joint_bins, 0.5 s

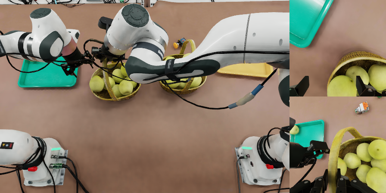R joints 41 31 26 -89 -17 145 72, 363 199 278, 19 44 -88, 5 -90 -44, 20. L joints -3 -6 -22 -147 -13 138 -47, 381 331 141, -10 -10 -99, 53 -85 3, 89. Camera -53 20 938, 35 1 -94, -1 -100 -1

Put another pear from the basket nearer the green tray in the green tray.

128 128 128 128 128 128 128 0 123 126 123 129 126 127 120 255
